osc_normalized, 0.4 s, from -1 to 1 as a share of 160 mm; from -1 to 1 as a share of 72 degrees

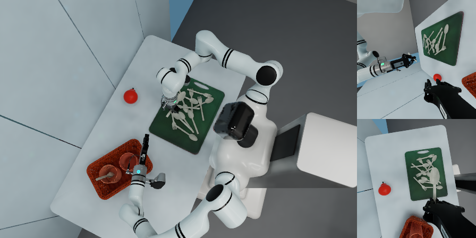R 308 -74 261, 0 0 -100, -98 20 0, 9. L 361 100 265, 31 -90 -31, 17 37 -91, 28. Camera 138 242 1312, 11 -26 -96, -92 -39 0

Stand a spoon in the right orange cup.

[0.000, 0.000, 0.000, 0.000, 0.000, 0.000, 1.00, -0.122, -0.270, 0.044, -0.154, 0.076, 0.023, 0.10]
